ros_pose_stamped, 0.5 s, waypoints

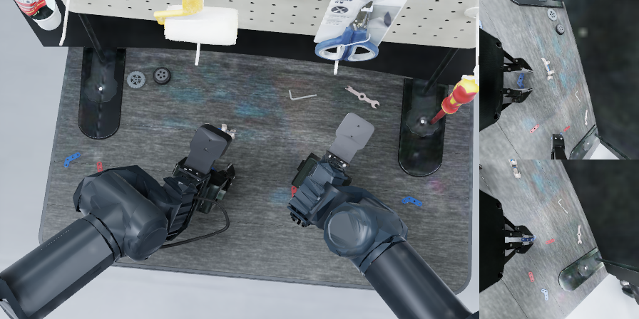R 548 -108 40, 38 -15 -91, -47 -88 -6, 9. L 540 82 40, 52 -25 -82, -41 -91 1, 35. Camera 258 17 1245, 24 2 -97, 9 -100 0
right_pose: {position: {x: 0.5478, y: -0.1081, z: 0.0402}, orientation: {x: 0.948, y: -0.241, z: 0.208, w: 0.024}}
right_gripper: {position: 0.0090}
left_pose: {position: {x: 0.5398, y: 0.0823, z: 0.0401}, orientation: {x: 0.933, y: -0.198, z: 0.293, w: 0.070}}
left_gripper: {position: 0.0351}

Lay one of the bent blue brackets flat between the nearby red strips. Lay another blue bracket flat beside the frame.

right_pose: {position: {x: 0.5505, y: -0.0863, z: 0.0373}, orientation: {x: 0.962, y: -0.066, z: 0.264, w: 0.000}}
right_gripper: {position: 0.0051}
left_pose: {position: {x: 0.5561, y: 0.1153, z: 0.0348}, orientation: {x: 0.901, y: -0.315, z: 0.281, w: 0.102}}
left_gripper: {position: 0.0299}
